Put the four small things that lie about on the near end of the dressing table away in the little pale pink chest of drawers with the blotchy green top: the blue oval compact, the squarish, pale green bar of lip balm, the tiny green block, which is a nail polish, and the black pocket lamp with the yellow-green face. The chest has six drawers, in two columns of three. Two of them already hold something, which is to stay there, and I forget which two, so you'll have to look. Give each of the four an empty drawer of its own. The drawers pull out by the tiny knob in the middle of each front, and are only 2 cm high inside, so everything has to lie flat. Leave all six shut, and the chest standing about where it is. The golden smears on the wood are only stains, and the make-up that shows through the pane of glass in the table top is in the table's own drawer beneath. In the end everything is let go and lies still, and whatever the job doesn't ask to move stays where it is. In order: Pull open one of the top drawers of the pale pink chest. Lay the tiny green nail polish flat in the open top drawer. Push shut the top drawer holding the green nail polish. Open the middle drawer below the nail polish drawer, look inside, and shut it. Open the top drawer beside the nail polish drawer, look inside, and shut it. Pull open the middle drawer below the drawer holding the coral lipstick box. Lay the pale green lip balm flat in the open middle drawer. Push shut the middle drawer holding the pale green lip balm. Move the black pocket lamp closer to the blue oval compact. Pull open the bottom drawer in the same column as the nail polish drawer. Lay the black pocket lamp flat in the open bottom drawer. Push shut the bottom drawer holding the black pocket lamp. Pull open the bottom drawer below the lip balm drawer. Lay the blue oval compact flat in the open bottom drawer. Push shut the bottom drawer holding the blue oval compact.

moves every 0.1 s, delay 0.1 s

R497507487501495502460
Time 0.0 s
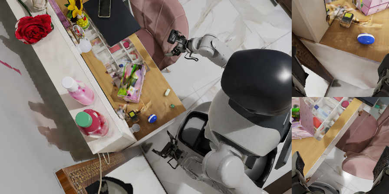C578 R527827395424559527536503593121e640819345 L515852266424526559561500579120e615785195

R494513474501489504460
R494524459501484504460
R493527455502482504460
R493530451501481504460
R494529452501481505460
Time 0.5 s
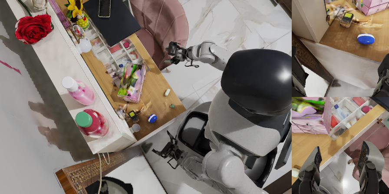C578 R523834379415551510513502599057e647817344 L515852266424526559561500579120e615785195

R496525460501484504472
R497521469502488502485
R498511484501494501495
R500505494
hold
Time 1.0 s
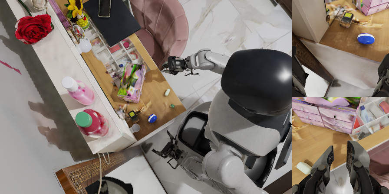C578 R521843364411546493493500600021e650816344 L515852266424526559561500579120e614786195

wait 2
R486509495498505501500 L497500520504509503500
R471516491496511501500 L495500540508518505500
R458520483494514502500 L491500556511526508500
R453519482494515503500 L490500564513529509500
R457519482494514503500 L487501566513530509500
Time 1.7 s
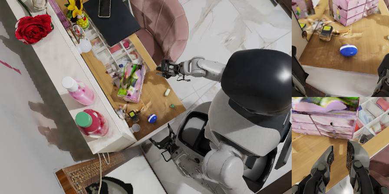C578 R510850362411544506509504600021e642818338 L514852283442512581581496559120e600795195

R461516484494512503500 L487500566513530509500
R477509490496506501500 L488500556511525508500
R491501494 L489500547509520507500
R498498500 L494501526505511504500
R499498500 L496500509502504501500
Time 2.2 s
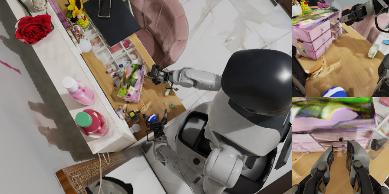C578 R498856357411543515521511597021e630819330 L510852309481489598598500519120e570810205

R499498500
R499498500
R499499501
hold
hold
